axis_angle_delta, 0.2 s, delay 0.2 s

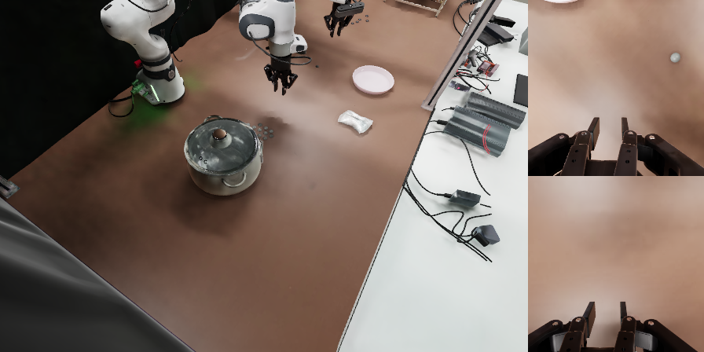R 444 -332 89, 3 1 -100, 100 -4 3, 34. L 477 140 98, 0 3 -100, -68 -74 -2, 31. Camera 857 -1143 855, -28 47 -84, 85 52 0

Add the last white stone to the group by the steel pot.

right position: 0.8 14.0 -0.2; rotation: -0.19 0.95 -0.23 2.1; gripper: 3.3
left position: -2.4 16.4 6.7; rotation: -0.88 0.02 -0.48 2.0; gripper: 3.1
